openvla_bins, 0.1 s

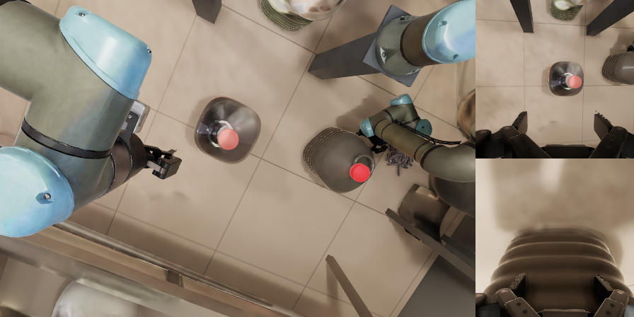R 608 -80 1448, -46 14 88, 63 74 21, 88. L -164 -27 544, 6 -17 98, 90 43 2, 87. Camera 1531, 5 22 -97

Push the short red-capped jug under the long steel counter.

127 129 128 128 128 128 255 128 128 128 128 128 128 253
